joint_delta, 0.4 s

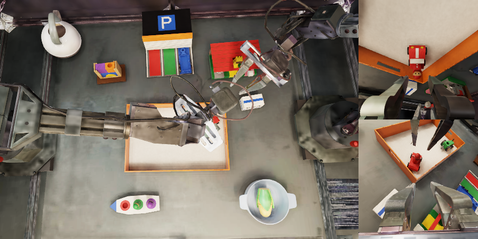R joints -57 3 47 63 66 -157, 119 -184 101, -49 66 -57, 62 72 29, 30. L joints -4 30 -9 26 50 -51, 30 -90 83, 29 -39 -87, 82 57 1, 33. Camera -108 -17 725, 22 1 -98, -4 -100 -2

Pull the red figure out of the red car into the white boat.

R500500500500500500501 L503517500508483492501
